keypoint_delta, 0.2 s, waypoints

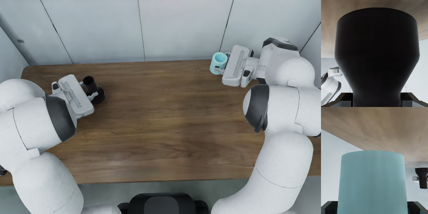R 242 898 708, -91 16 38, -38 1 -93, 63. L -308 905 582, 83 11 55, -56 -2 83, 44. Camera 1013, -2 88 48, 100 2 0

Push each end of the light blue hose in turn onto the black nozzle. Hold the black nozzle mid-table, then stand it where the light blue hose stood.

R470459479483519453516517527 L545498494529507456479504528
